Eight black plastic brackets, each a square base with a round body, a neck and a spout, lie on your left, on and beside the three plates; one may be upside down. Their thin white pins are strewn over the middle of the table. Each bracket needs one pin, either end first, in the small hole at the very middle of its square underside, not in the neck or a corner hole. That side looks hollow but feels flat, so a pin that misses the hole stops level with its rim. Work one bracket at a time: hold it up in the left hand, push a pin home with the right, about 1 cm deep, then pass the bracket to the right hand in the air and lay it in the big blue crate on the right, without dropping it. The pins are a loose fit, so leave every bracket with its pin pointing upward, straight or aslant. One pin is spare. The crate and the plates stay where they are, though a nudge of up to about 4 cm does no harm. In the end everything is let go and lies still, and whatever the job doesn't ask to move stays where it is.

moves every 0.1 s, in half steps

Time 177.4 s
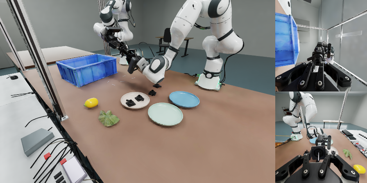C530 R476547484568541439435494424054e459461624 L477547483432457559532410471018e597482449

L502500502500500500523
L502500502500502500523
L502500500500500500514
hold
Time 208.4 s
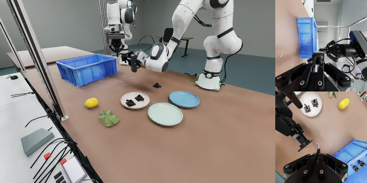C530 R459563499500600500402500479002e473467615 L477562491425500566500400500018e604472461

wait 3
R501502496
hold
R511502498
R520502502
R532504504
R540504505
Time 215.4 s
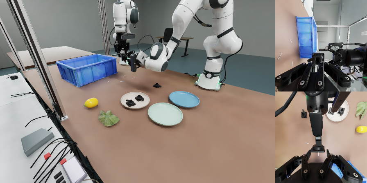C530 R471563497501600501433501425066e475468614 L476562492426500567500400500018e604472461

R498502502500500502516 L503502493
R496504501 L504502491
R493504503 L504502491
R493504503 L504502491
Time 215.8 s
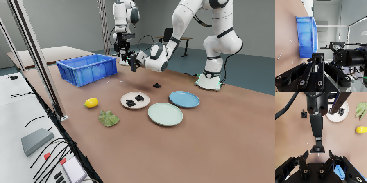C530 R471563497501600500434501425082e475468614 L476562492426500567500400500018e604472461

R493504503 L504502491
R493504503 L503502494
R493504503 L505502497
R493502503 L504502499
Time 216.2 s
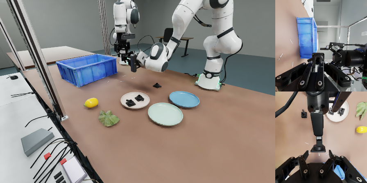C530 R471563497500600500434501425082e475468614 L476562491425500566500400500018e604472461

R495500503 L504502501
R496496501495502495500 L504498499502500502490
R496490497490502490500 L503494496503500505490
R498484498480500478500 L503486493508500510490
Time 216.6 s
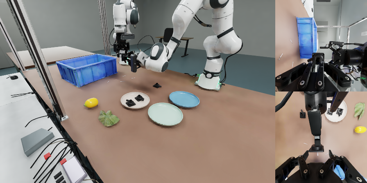C530 R470564496500600498433499426082e475468614 L476562491425500566500400500018e604472461

R504474501474500467500 L502480490512500514490
R509466504468498455500 L500478488513500517490
R511458508466498451500 L499482486513498517490
R512456510466496451500 L495484485513498519490
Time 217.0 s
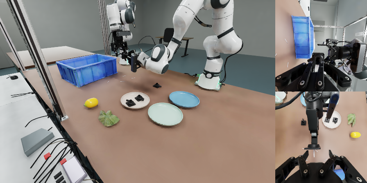C530 R468561492516597482432498426082e469464619 L477558489426491567506400492018e604473459

R517456509464496453500 L492484486513498519490
R521456506464496455500 L490484486512496521490
R522458502464496455500 L488484486512496521490
R522456500463496457500 L486482485512496521490
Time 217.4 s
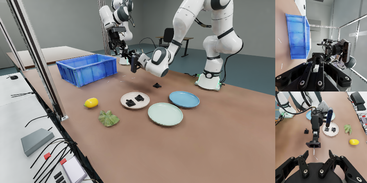C530 R469557492534588468433499426082e464461625 L478555488427482566512402486018e602474457

R521454496463498457500 L485482485512496521490
R520452493461498456500 L481480484512494523490
R520450491461498458500 L479480484512494523490
R518450491461498458500 L479482484512494523490
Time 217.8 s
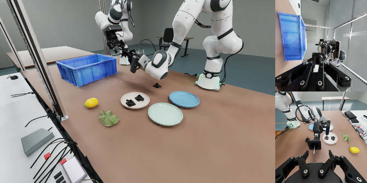C530 R470553490551572453433499426082e461460627 L479551486429472565519404480018e601476455

R518448491461498458500 L479482484512496523490
R521450494465496461500 L478484486512496521490
R520450493468496464500 L478486486511496518490
R518454493473496471500 L479490490509494516490
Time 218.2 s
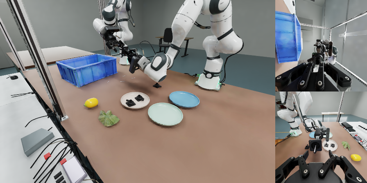C530 R470550488562553442432499426082e459460627 L479548484432463563526407473018e599479453

R518458491476496475500 L481492490508494514490
R518466491483498483500 L481496494504494511490
R518472489488498488500 L483498495502494511490
R521480488491498492500 L483500495501494508490
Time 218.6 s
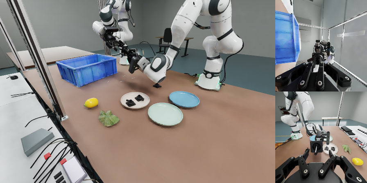C530 R471548488565546440433499426082e458460627 L478547483432460562528408472018e598480452

R523482484491498492500 L482500497501494508490
R524486480491498492500 L482502497501494508490
R524490478493498495500 L482502497501494508490
R523490476493498495500 L486502497501496506490
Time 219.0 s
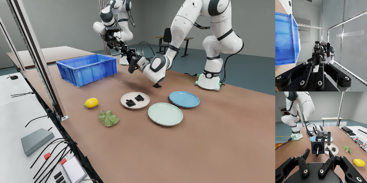C530 R473548488566545440433500426082e459460627 L477547483432459561531409472018e597481451

R521488473493498495500 L491504496
R517484475491498494500 L494502497
R513482476491498494500
R512480478493498495500
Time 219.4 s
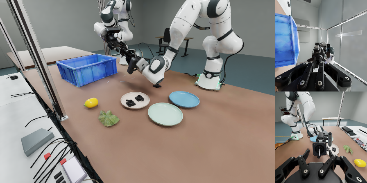C530 R474550487566545440433500426082e460460625 L476548483432457560532410472018e596483450

R512478480493498495500 L502496502
R512478480493498495500 L504498503
R509482483493500495500 L504498503
R504490489494500497460
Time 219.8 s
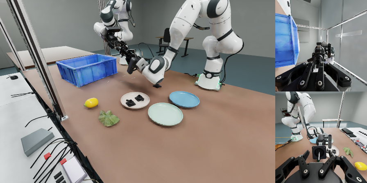C530 R475547485567542439433499426082e460461625 L476547483432457560532410472018e596483450

R501498494498500500460
R498500498500500500460
R498500500500500500460
R500500502500500500460 L504498503
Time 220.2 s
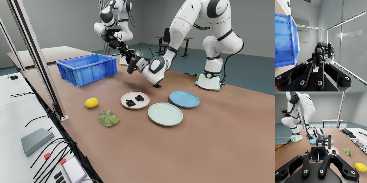C530 R476547484567541439433498426054e460461624 L476547483432457560532410472018e596483450

R500500502500500500460 L504498503
R500500502500500500460 L504498503
L504498503
L504498503
L504498503
L504498503
L504498503
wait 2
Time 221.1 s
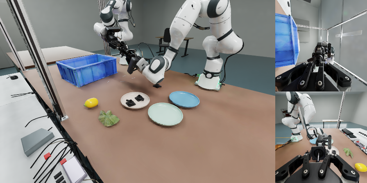C530 R476547484568541439434499425054e460461624 L476547483432457560532410472018e596482450

hold
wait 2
R496500501
R496500501
R496500501 L500500500500500500522
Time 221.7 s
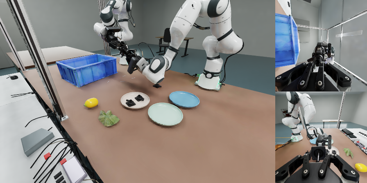C530 R476547484568541439434499425054e460461624 L476547483432458560532409472018e596482450

R496500501 L500500500500500500522
L500500500500500500522
L500500500500500500514
R504500503 L498504498
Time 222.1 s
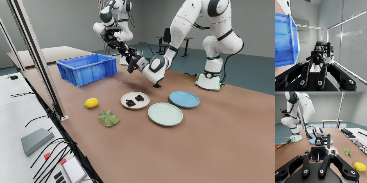C530 R474547484567541438433498426054e460461624 L477546483432458560532409472040e597482451

R508500501 L499508496
R508500501 L497508495
R508500501 L497508495
R508500501 L497506495
R506500501 L497506495
R504500503 L497506495
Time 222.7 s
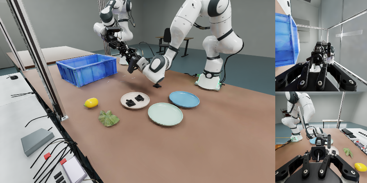C530 R475547484567541439433498425054e460461624 L477546483432458560532409472040e597481451

L496506497
L496506497
R491500506 L503508493
R483500513 L508512487
R464502530503500505490 L526522472
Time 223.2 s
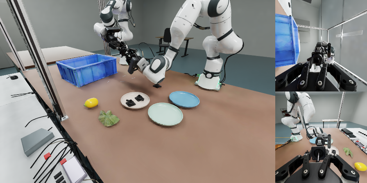C530 R475548484567542439433499426054e460461625 L477548482431458560531409473040e597482450

R443502546507500507490 L542530459500502500500
R427502564510498512490 L547530458491502494500
R419498572514498513490 L547528464482504488500
R419496574516500513490 L542520473475504483500
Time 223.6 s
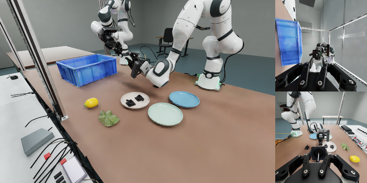C530 R465550491564550441434496425054e457459629 L481554475428463559528407476040e598482449

R421494575518500513490 L538514483471504480500
R425496574518500513490 L537506489468506478500
R425500574518500513490 L539504489468506476500
R445498557513502508490 L536500494477506481500
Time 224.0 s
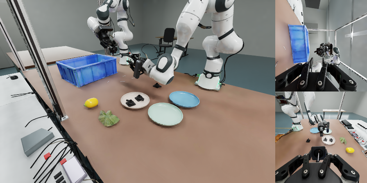C530 R453551501559560446435496424054e452457636 L483558470425479563519402489040e602477450

R445500557513502508490 L536504494477506481500
R440502560516502511490 L535512496475506479500
R429504566518502513490 L534518492472506476500
R443500553515502509490 L529508495477506481500
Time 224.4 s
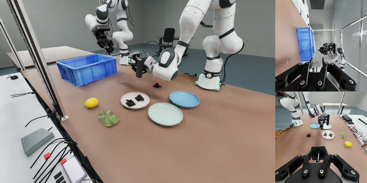C530 R444552508555567450435496424054e449456641 L485561467423492564510400500040e607472453

R441498556513502508490 L529506495477508480500
R438500562514502511490 L530510493475508479500
R430504568518502513490 L530516489472508476500
R445500555515502509490 L528510493477506481500
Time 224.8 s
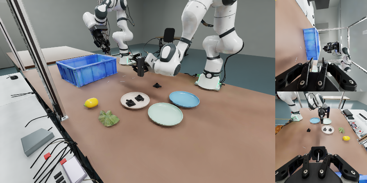C530 R436553514550573454435496424054e447456645 L487563465424505564501400509040e610470455

R445498557515502509490 L528508493477506480500
R440500562516502511490 L530512491475506479500
R432504571518500512490 L531518487472508476500
R448500560515502507490 L528510491477506481500
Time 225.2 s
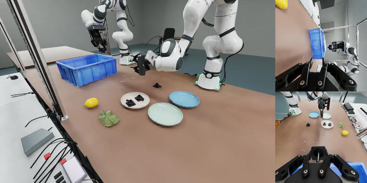C530 R426554521544579458436495424054e446456649 L488567462425519563492402520040e613467457

R446500563515502507490 L527508489477506481500
R440500568519502510490 L527512489475506479500
R433502575520500512490 L529516485472508474500
R447500563517502507490 L525508488477506480500
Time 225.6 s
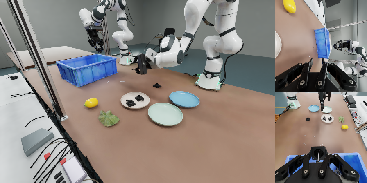C530 R417555528538585463436495423054e445456652 L491570459428532561483406530040e615466459

R446500563517502507490 L521506486477506481500
R439502568519502510490 L521510484475506481500
R429504574520502512490 L522516480472508476500
R444500563517502509490 L517508483479506482500
